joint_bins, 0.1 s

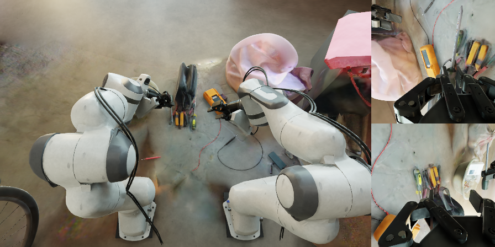R joints 10 -23 -9 -158 62 132 -31, 398 -115 228, 18 71 -68, 16 66 73, 64. L joints 7 -9 -10 -145 -65 125 33, 454 94 222, 12 -72 -69, -9 68 -73, 19. Camera -120 32 1117, 46 -1 -89, -1 -100 1

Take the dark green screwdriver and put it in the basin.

126 125 129 125 126 130 131 187 128 131 128 132 134 129 125 0
